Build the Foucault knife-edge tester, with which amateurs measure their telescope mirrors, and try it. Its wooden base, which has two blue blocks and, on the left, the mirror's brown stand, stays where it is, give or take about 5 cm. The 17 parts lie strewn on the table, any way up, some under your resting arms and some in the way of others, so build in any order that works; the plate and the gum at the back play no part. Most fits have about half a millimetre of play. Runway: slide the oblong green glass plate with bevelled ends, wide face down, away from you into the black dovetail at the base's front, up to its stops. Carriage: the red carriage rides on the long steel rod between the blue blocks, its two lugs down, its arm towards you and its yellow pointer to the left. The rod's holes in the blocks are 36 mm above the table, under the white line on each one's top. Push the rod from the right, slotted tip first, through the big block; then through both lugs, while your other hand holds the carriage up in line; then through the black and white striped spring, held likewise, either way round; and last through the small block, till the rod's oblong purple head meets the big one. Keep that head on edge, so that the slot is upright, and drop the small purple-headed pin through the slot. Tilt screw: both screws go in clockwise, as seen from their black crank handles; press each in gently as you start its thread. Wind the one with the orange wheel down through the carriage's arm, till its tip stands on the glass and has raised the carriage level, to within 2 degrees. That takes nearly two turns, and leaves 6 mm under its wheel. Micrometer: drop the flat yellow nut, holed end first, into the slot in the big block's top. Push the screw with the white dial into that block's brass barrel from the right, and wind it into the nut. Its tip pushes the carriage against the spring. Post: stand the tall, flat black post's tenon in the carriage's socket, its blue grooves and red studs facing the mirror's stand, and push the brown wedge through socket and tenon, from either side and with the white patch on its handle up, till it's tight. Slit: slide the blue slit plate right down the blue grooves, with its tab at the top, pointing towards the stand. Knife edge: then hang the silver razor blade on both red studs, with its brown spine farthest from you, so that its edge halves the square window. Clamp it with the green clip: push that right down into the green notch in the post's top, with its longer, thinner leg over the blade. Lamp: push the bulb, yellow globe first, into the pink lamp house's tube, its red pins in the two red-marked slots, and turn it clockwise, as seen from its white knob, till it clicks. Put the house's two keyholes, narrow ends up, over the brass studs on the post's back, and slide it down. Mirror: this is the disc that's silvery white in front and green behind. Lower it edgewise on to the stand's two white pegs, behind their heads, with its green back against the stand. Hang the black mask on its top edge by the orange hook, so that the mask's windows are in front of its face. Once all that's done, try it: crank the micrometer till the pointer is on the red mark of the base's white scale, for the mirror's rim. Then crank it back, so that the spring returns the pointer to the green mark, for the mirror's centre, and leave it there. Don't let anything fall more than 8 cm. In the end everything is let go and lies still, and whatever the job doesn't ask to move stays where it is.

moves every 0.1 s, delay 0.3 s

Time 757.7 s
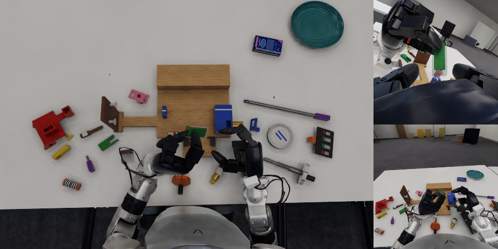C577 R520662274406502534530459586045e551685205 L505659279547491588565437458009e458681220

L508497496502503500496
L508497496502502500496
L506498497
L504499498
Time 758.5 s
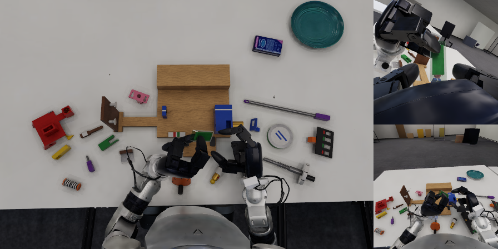C577 R520662274406502534530459586045e551685204 L508659277550488586564439454009e457681221

R511500497
R519500494
R522498493
R514496495
R512496496
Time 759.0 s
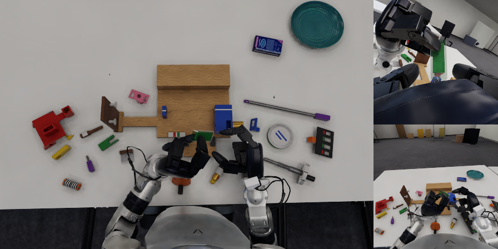C577 R522662273406503534531459586045e551685203 L508658277550487586564439454009e457681221

R512497496
R512498496
R510498496
R509499497
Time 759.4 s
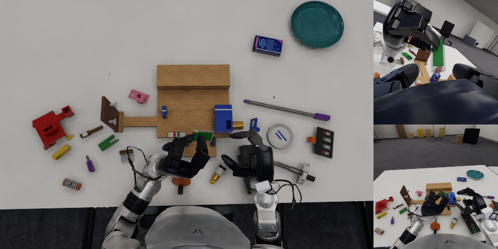C577 R527662271406502535531459586045e553684200 L508658277550487586564439454009e457681221

R509499497
R510499497
R509500498
R506500499
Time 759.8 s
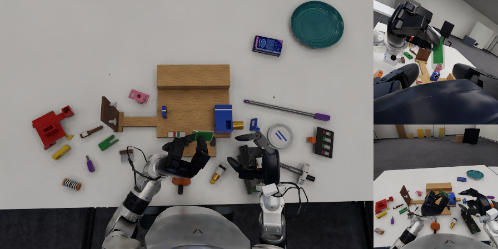C577 R530662270406502534531459586045e554683198 L508658277550487586564439454009e457681221

R503500500
hold
hold
hold
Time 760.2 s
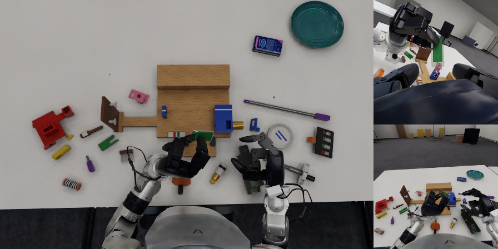C577 R532661269406502534531458586045e554682196 L508658277550487586564439454009e457681221

hold
hold
hold
hold
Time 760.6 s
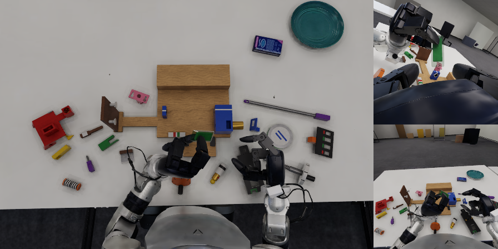C577 R532661269406501534531459586045e554682196 L508658277550487586564439454009e457681221

L486485501492502505496
L472471501483503510496
R489493502498500511500 L464460500483502518496
R477487503497500523500 L467458498487500522496
R462480504493499530500 L472465499494497524496
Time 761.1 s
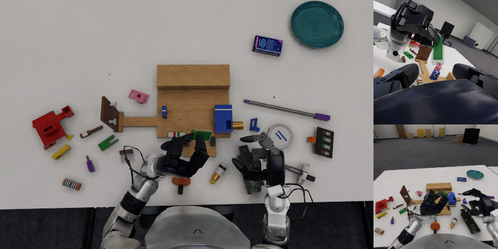C577 R533661269406501534531459586045e553683197 L505656278550494586567440457009e453679222

R454477504489497530500 L476471499498495522496e465455505
R451477504488495521500 L485483501500496513496e480471502
R450477502488493513500 L492491501500497505496
R454480497491492505500e514493557 L495496502
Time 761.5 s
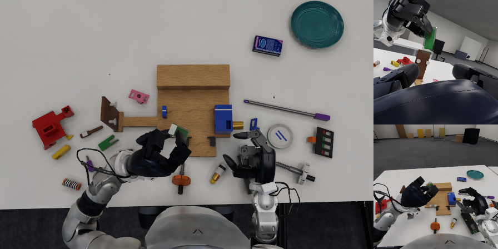C577 R525657272410478537542472586045e548685202 L494644278547519586583458464009e436666225

R460483496493493502500 L495497503
R470491499496496499500 L495498504
R475493501498497499500 L495498504
R485500502 L495499503
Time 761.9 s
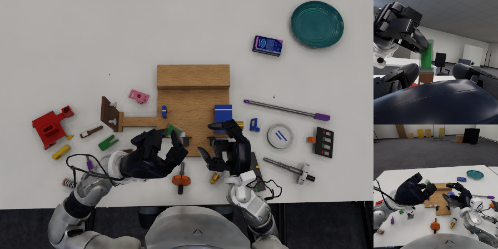C577 R510649275412469536542488590045e550685219 L492641277544523587587465465009e431660226

R491501501 L497499503
R496501500 L498500502
R497499500
R497499500
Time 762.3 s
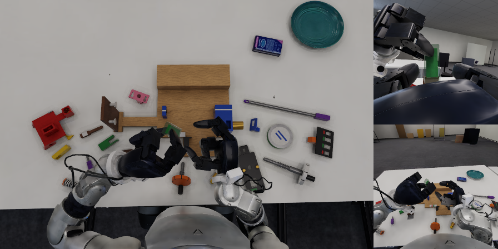C577 R504646275411470535540490591045e544684226 L491641278543523587587465466009e431660226

R497499499
R497499499
R498499500
hold
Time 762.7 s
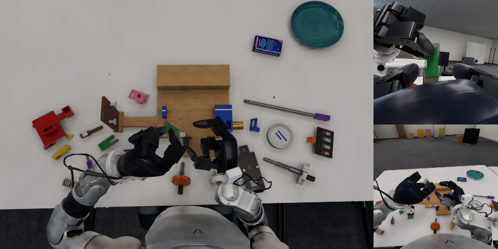C577 R503647275411470535539490591045e544684226 L491641278542523588587465467009e431660226

hold
hold
hold
R497499500
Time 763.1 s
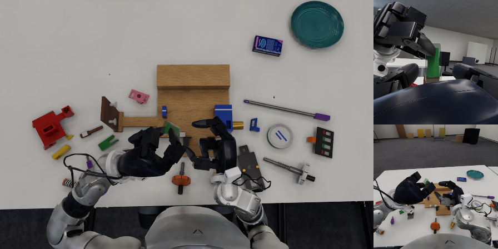C577 R503647275411470535539490592045e544684227 L491641278542523588588465467009e431660226

R494499501
R494500502
R495501503
R495500503501501499500
R495499502e503497506
R495499502e502497507
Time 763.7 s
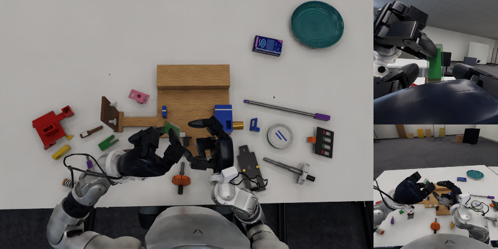C577 R501646276411470534538490592045e543683228 L491641278542523588587465467009e431660226

R493499502
R494499502
R494498502
R494498502
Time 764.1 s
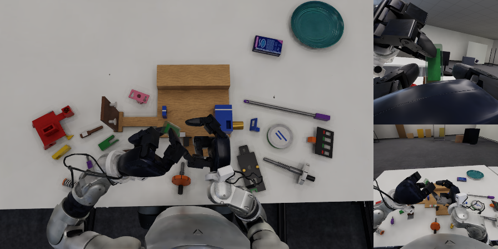C577 R499646276411471534539488591045e543683229 L491641278542523588587465467009e431660226

R495498502
R495498503
R495498504
R496498504e500497507
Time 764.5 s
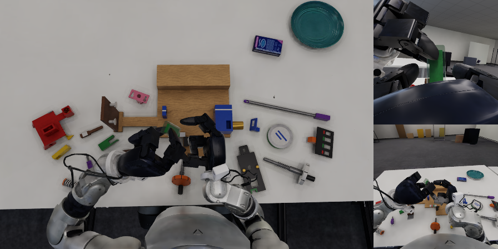C577 R496646277410471533538489592045e541682231 L491641278542523588587465467009e431660226

R499499503e503497505
hold
hold
hold
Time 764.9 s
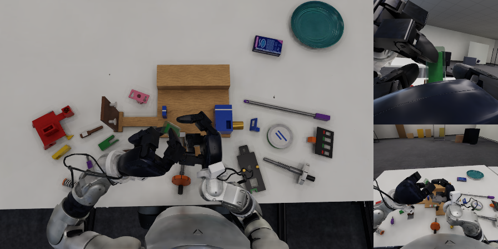C577 R494645278410471534538488592045e540681232 L491641278542523588587465467009e431660226

hold
R500500500500499500467
R500500500500500500467
R500500500500500500476
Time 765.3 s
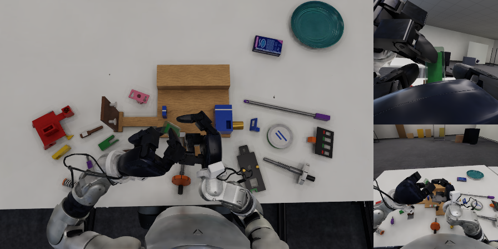C577 R494645278411471534539489592045e540681233 L491641278542523588587465467009e431660226

R501500501500500500488
R500500500500500500488
R501500500500500500488
R501500501
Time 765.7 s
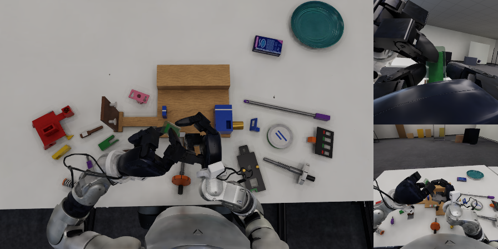C577 R494645278410471533537489592027e541681233 L491641278542523588587465467009e431660226

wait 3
L500500500500500500522
L500500500500500500522
L500500500500500500512
L500500500500500500510
L500500500500500500508
L500500500500500500506
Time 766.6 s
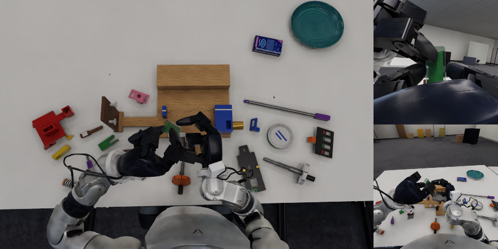C577 R495645278410471534538489592027e541681233 L491641278542523588587465467015e431660226

L500500500500500500505
L500500500500500500505
L500500499500500500505
L500500500500500500505
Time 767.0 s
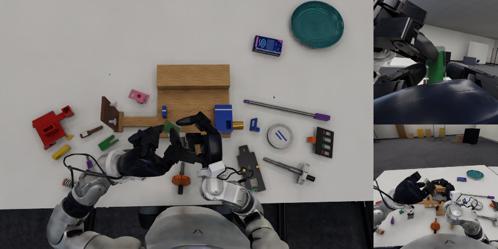C577 R494645278410471534538489592027e541681233 L491641278542523588587465467019e431659225

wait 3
L496497489
L491494479
L484476480500498492500
L481456487502496485500
R495520499497497488490 L472444501496492476500
R491539498493494477490 L465442511490490471500
R493555497490493468490 L460448517484491467500
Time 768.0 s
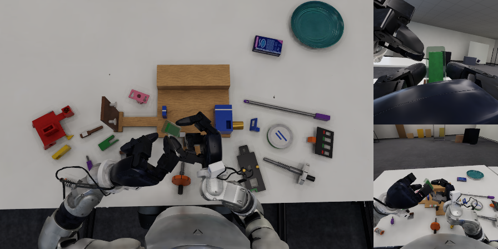C577 R494645278410471533538489592027e541681233 L487637273542522588587461469020e428657220

R497559495489493466490 L457455520480493467500
R506560495489493464490 L458464520477496467500
R512560495490494464490 L459469520476499468500e500493512
R522558495490495464490 L460476519476502468500
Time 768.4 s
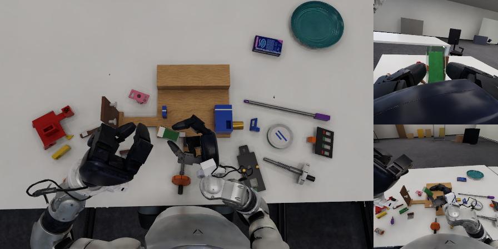C577 R492658277404499528528488595027e545680234 L476618276540520590571432483020e427653221

R527556494489495465490 L461480519477504468500
R532549494489496467490 L462487518477506467500
R534544494490497470490e520488507 L463490517478508467500
R532533495492499476490e518488506 L465495516480510468500
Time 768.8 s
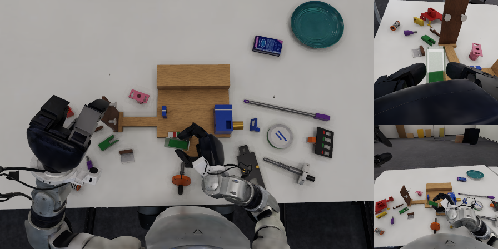C577 R497679275412543518516491598027e551678235 L463606283549528582541409506020e427650225

R528526496493499480490 L466499516481511468500
R517519496495499488490 L469511515482511470500
R514517499498500491490 L472521513483512472500
R507510501500501496490 L483516508490507482500
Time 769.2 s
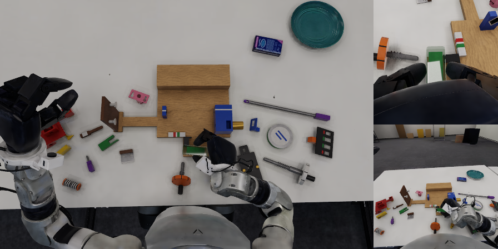C577 R508693273431572507510499600027e557675237 L451603289568526569506405530020e427649229

R504503504 L492507503496503492500
R502499505
R503498505
R503498505
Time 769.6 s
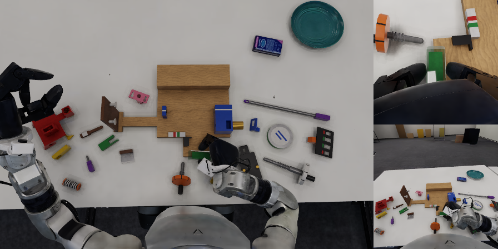C577 R512699270438578502508503600027e559673237 L443608293581515556484413547020e429652231

R503497505
R502497504
R502498503
R501499502
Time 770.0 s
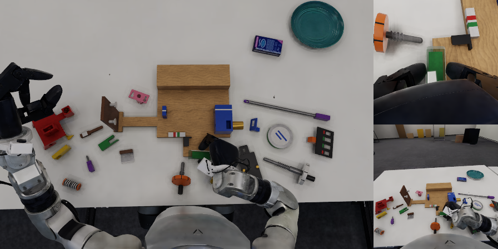C577 R512699271438579503508503600027e559673237 L443608293582515556483413547020e429652231

hold
hold
hold
hold
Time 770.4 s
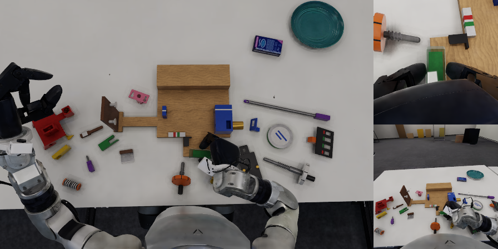C577 R512699271439579504509502600027e560673237 L443608293582515556483414547020e429652231

R500501500
R500503500
R500504499
R500506499
R500505499e505493504
R501506499499500500490e506492505
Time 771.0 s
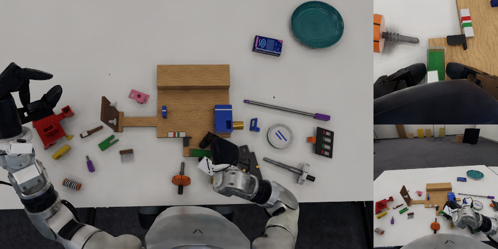C577 R512699272438578505510501600027e560673237 L443608293582515556483413547020e429652231

R499507496497499501490
R498507495497499501490
R499506496497499500490
R500500500500500500490
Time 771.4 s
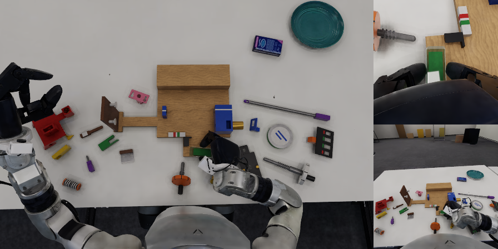C577 R512700273438578507510499599027e561671238 L443608293582515556483413547020e429652231

R500500500
hold
hold
R500501499498499499490
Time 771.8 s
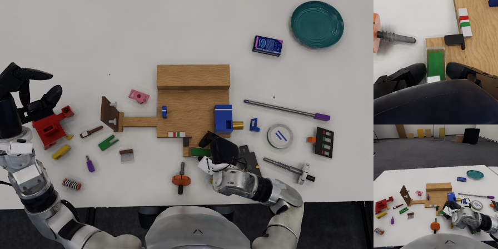C577 R512700273437577507510499599027e561671239 L443608293582515556483413547020e429652231

R500501499496499499490
R499501499496499499490
R498501500497499499490
R497501500
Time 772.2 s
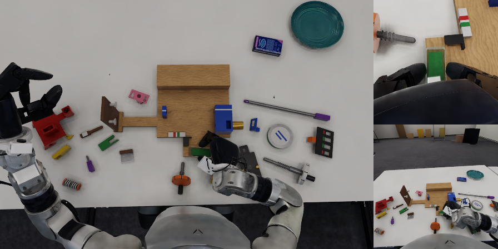C577 R512700273437578507510499599027e561671239 L443608293582515556483413547020e429652231

R496501500
R497501501e501493507
R499501502499498500490e504490508
R500501501498497500490
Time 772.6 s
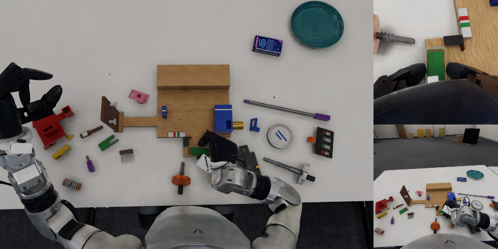C577 R511700273438579505509501600027e560670240 L443608293582515556483413547020e429652231

R500502500498496501490
R501501503500496500490
R501500504501495500490
R500500504500496500514
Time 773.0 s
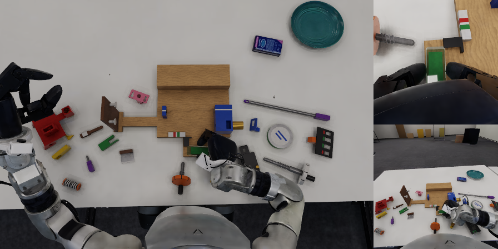C577 R511700274438578502507503600027e561668242 L443608293582515556483413547020e429652231

R501500505500497500514
R501500506500499500509
R501500507501499499506
R501501507501499499505
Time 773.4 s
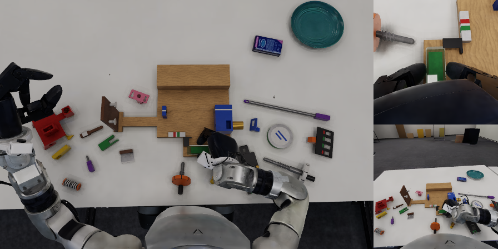C577 R511700275438578498502503600027e563665244 L443608293582515556483413547020e429652231

R502500508501499499505
R500500500500500500500
R500500500
hold
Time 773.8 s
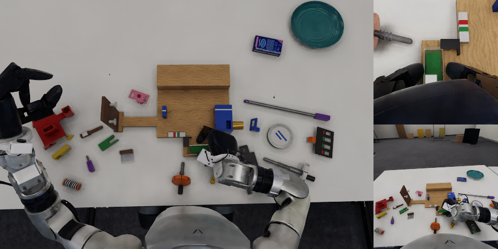C577 R510700276438578496499504600031e563664245 L443608293582515556483413547020e429652231

hold
R500500501
R500499503
R500499504
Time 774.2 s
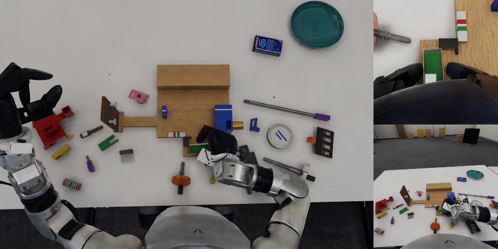C577 R511700277438579497499503600032e563663245 L443608293582515556483413547020e429652231

R500499506
R500499506
R500499507
R500499507
R500499507
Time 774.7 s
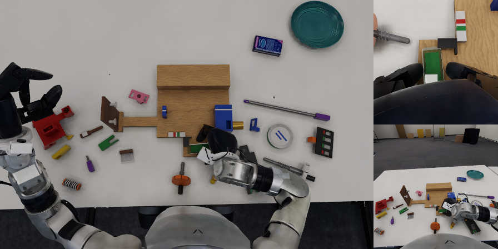C577 R511700277438578496500505600032e563663245 L443608293582515556483413547020e429652231

R500499508
R500498509
R500500500500500500500
R500500500
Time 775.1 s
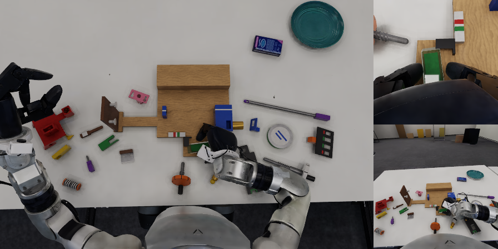C577 R510700278438578494499507600032e562662246 L443608293582515556483413547020e429652231

hold
hold
hold
R499500499
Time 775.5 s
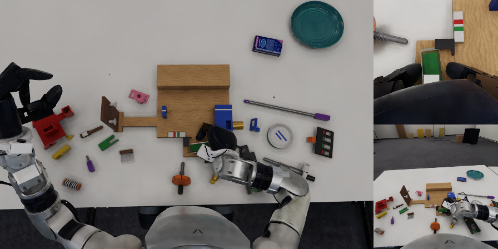C577 R510700278438578494499507600034e562662246 L443608293582515556483413547020e429652231

R497499496
R495499496502503500500
R494499497502505500500
R495500498503507500500
R496500500503508500500
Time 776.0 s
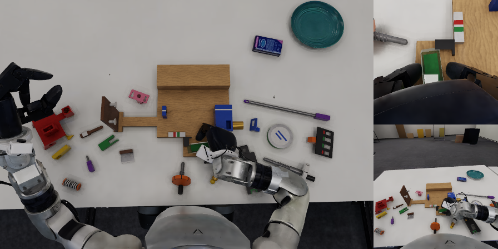C577 R510700278438578495500506600034e561663246 L443608293582515556483413547020e429652231

R497500500503508499500
R497500500503507499500
R499500501502505499500
R500500502
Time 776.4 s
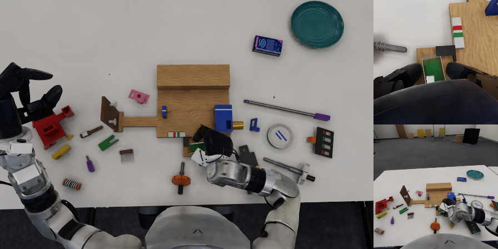C577 R507700277438578504508501600034e558668244 L443608293582515556483413547020e429652231

R500501503
R501501504e502494505
R501501505e502493505
R499501505
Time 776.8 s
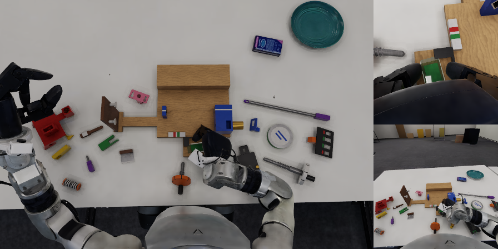C577 R507700278439578508513499599034e555670244 L443608293582515556483413547020e429652231

R500502502
R500501502
R500501503
R500501504
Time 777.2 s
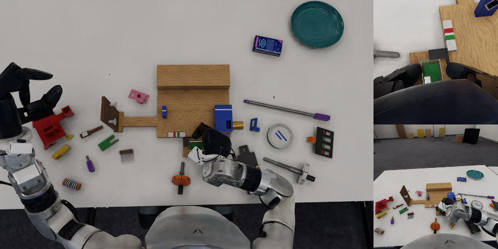C577 R507700279438578509514499599034e555668245 L443608293582515556483413547020e429652231

R500501503
R501501502
hold
hold
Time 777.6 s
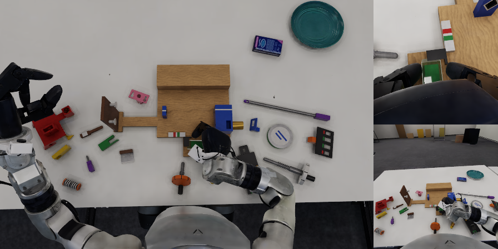C577 R506700280438578508513500599034e555668246 L443608293582515556483413547020e429652231

hold
hold
R503501499
R506501498
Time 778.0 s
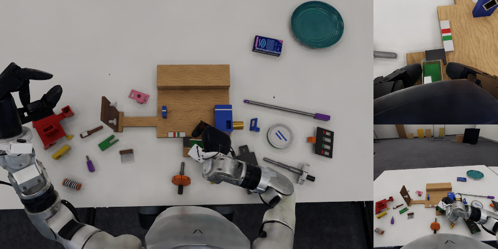C577 R506700281438578508513499599034e556667246 L443608293582515556483413547020e429652231

R506501498
R505500498
R505500498
R504500499
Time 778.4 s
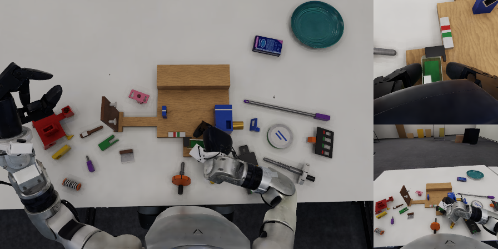C577 R508700281439579509513499599034e556667246 L443608293582515556483413547020e429652231

R505500499
R506500499
R505500499
R502500501
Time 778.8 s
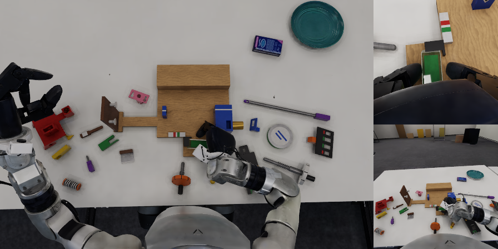C577 R510700280439579509513499599034e558666245 L443608293582515556483413547020e429652231

R502500503
R502501504
R502500505
R502500506
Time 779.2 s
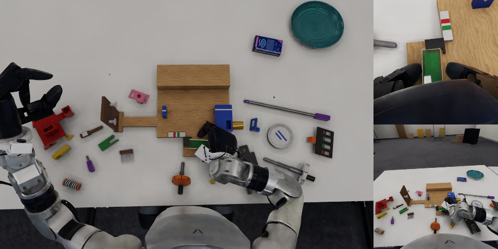C577 R511700280438578508512500599034e560666245 L443608293582515556483413547020e429652231

R502500506
R503500506
R503500506
R503499507
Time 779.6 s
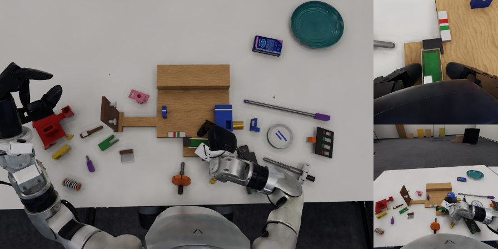C577 R511700281438578507512500599034e560665245 L443608293582515556483413547020e429652231

R503499509
R503499509
R500500500500500500500
R500500500
